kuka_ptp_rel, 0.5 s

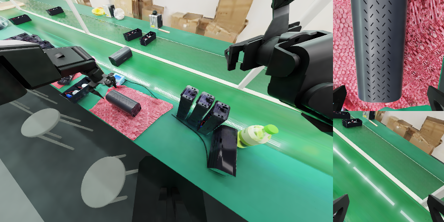R joints -50 50 56 -137 -14 -49 81, 536 -219 435, 94 1 -33, 11 -95 30, 99. L joints 76 -42 -97 56 -40 -65 47, 613 382 143, -9 -15 -98, -86 50 0, 99. Torso joints 40. Base. Camera 217 26 585, 50 0 -86, 0 -100 0

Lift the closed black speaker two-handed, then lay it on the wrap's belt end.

L: PTP_REL {A1 0.84, A2 0.62, A3 -1.09, A4 0.00, A5 0.62, A6 0.25, A7 0.00}
